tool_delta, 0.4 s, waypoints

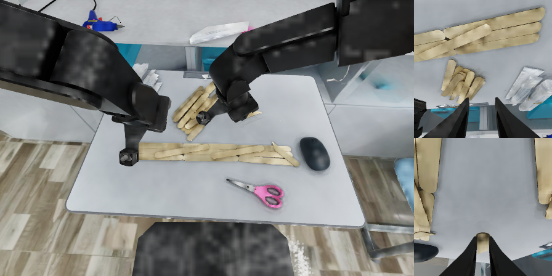R 99 412 316, 33 93 15, -41 0 91, 15. L -117 353 254, 8 92 38, -98 0 20, 32. Base. Camera 461, 0 86 50, 100 0 0

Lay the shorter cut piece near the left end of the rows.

R498496501500500500495 L500500500500500500502 B500500500
